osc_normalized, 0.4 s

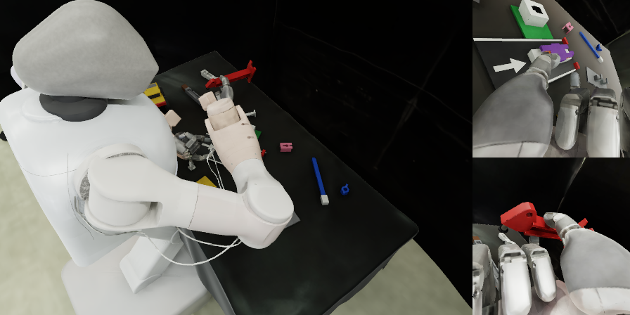R 447 105 278, 40 85 34, 1 -38 93, 20, tips -43 -82 197, -41 -110 196, -22 -78 97, -3 -80 91, 16 -85 80. L 341 40 90, 94 -32 -10, -33 -94 -8, 32, tips -45 76 196, -43 117 196, -25 78 97, -3 80 93, 15 86 83. Camera -18 -594 950, 36 49 -79, 80 -61 -1

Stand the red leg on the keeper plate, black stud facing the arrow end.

[0.055, -0.204, -0.215, 0.273, 0.651, -0.236, 0.92, 0.000, 0.000, 0.000, 0.000, 0.000, 0.000, 0.000, 0.000, 0.000, 0.000, 0.000, 0.000, 0.000, 0.000, 0.000, 0.000, 0.000, 0.000, 0.000, 0.000, 0.000, 0.30, 0.000, 0.000, 0.000, 0.000, 0.000, 0.000, 0.000, 0.000, 0.000, 0.000, 0.000, 0.000, 0.000, 0.000, 0.000]
